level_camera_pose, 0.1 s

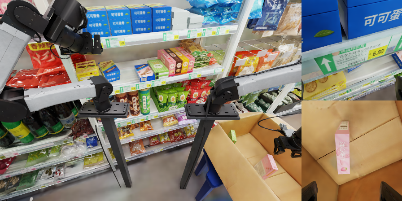R 636 643 340, 3 100 0, 97 -3 -26, 68. L -252 196 547, 1 54 84, 100 -1 -1, 98. Camera 419, -1 65 76, 100 2 0
R659661335503600500597497474068 L437549387501554584600499499098

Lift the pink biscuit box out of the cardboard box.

R656667335501600500597499475068
